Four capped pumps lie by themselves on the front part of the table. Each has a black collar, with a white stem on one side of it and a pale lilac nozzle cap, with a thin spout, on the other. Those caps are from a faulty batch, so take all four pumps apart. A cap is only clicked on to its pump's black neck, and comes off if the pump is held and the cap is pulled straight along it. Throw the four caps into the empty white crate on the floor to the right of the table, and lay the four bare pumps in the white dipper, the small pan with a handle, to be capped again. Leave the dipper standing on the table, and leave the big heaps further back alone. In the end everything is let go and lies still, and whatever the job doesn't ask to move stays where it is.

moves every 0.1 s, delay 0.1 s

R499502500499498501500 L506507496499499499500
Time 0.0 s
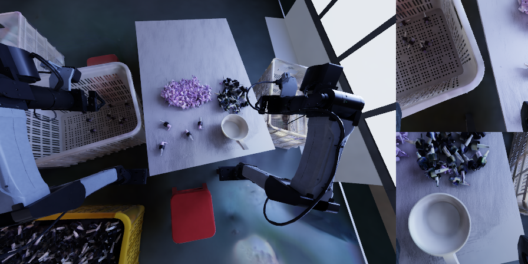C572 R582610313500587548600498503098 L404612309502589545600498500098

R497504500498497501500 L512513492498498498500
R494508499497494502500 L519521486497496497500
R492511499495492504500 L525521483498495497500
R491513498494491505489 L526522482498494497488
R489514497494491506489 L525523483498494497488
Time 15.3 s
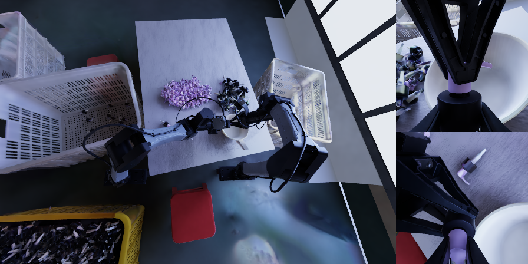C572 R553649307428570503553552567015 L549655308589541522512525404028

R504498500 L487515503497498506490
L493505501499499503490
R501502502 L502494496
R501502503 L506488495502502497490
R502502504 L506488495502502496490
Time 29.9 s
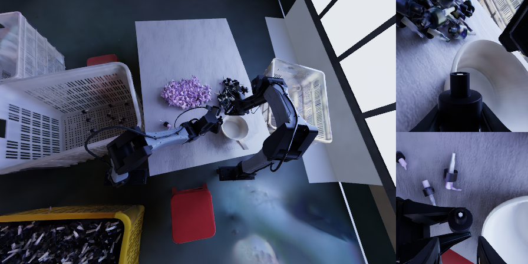C572 R550648319439579492578561514032 L544661314573551545568446450028

hold
hold
R496506500
R492511500
R489515501500501499500
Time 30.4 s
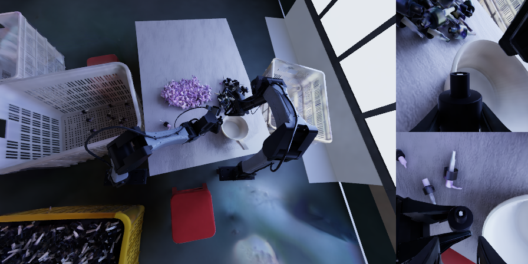C572 R550650318439579490577562514032 L544661314573551545568446450028

R490512505
R493509507503502499500
R495506508503502499500
R495505507503502500500
R494505507503502500500
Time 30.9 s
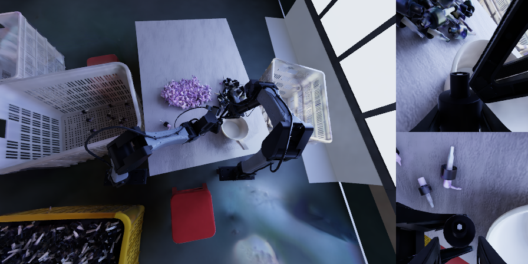C572 R546655317440579488578562514032 L544661314573551545568446450028

R495505506503502500500
R495504506503502500500
R496503506503502500500
R497501506503502500500
R498499506503502499500
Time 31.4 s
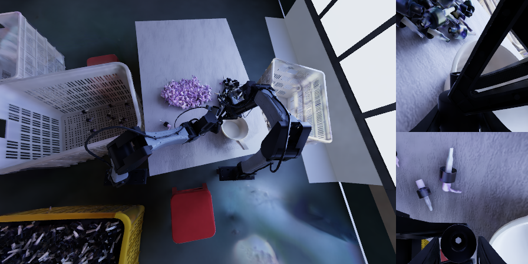C572 R544658317439579488577562514032 L544661314573551545568446450028

R499498506503502499500
R500498506503502499500
R500497505503502500500
R500497505503501500500
R500497504
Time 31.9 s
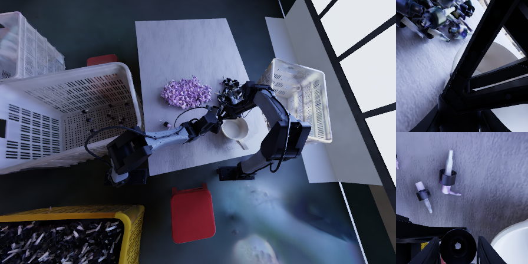C572 R544658317439579489578562513032 L544661314573551545568446450028

R500496503
R500496502
R500496501
R500497501501500500467
R500498501501500500467
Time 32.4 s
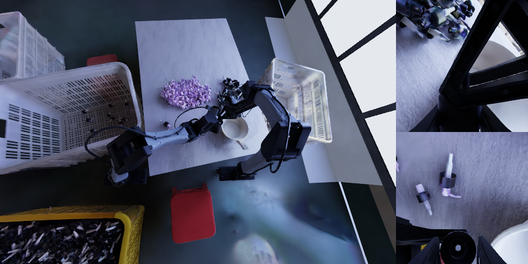C572 R544658318439579491578561514022 L544661314573551545568446450028

R500499501500500500488
R499498500500500500492
R499498500500500500492
R499498500500500500492
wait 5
L500500500500500500517
L500500500500500500517
L500501500500500501516
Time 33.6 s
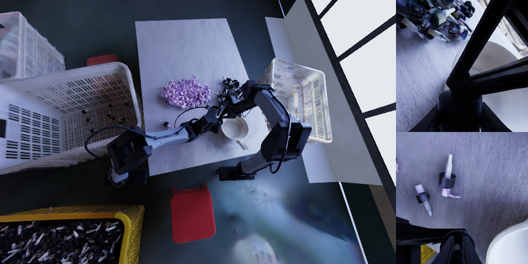C572 R544657318440579491578561514008 L544661314573551545568446450036

hold
R503503500
R503503500
R503503500 L493497496
R502503500 L486493492
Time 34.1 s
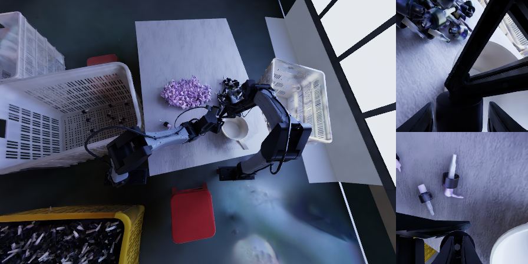C572 R543657318440579491578561515008 L544661314573551545568447450045

R501503500 L472492490499499500500
R501503500 L461491490498497501500
R503494499499499496492 L455493494493494502506
R504485498498498492492 L455497499488491504506
R518483494498499486492 L451505503483487506500
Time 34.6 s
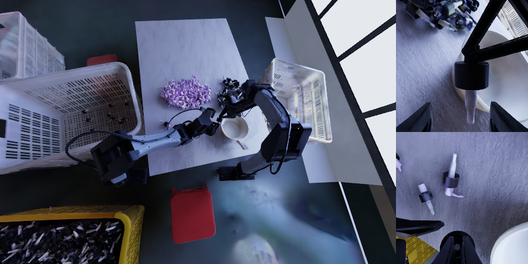C572 R543656318440580491578561515008 L534658310571554545570446453048

R531487489497502481492 L448513504479485509500
R540499481495504478492 L446520501477484510500
R546505479495505476492 L446523499477483511500
R547516482496505475492 L446523498477483511500
R544527482495504475492 L446522498477482511500
